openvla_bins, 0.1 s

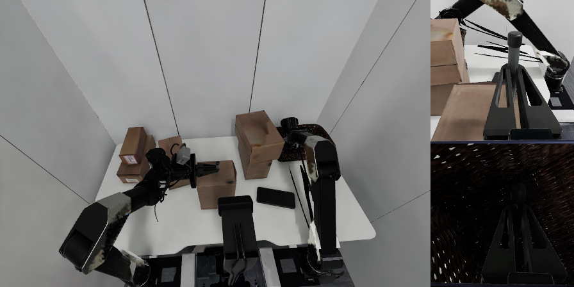R 388 -4 999, 24 8 97, 93 25 -25, 11. L 0 84 604, 100 -6 3, 6 75 -66, 9. Camera 799, -3 -66 -75

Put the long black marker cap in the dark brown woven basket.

128 128 128 128 128 128 0 128 128 128 128 128 128 0
